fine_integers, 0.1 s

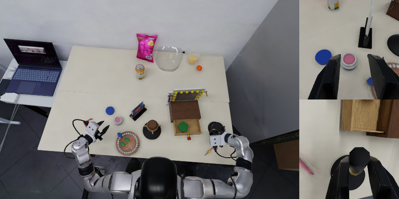R 264 -305 119, 37 36 -85, 86 21 47, 21. L 258 282 173, 77 -48 -42, -53 -85 0, 34. Camera 56 42 1001, 40 2 -92, 7 -100 1
26396,-30520,11893,17423,23709,8177,2071,25751,28221,17261,23275,-6634,14895,3427

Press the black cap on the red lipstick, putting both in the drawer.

26848,-30212,11602,15373,24995,6522,0,25749,28219,17262,23267,-6651,14902,3600
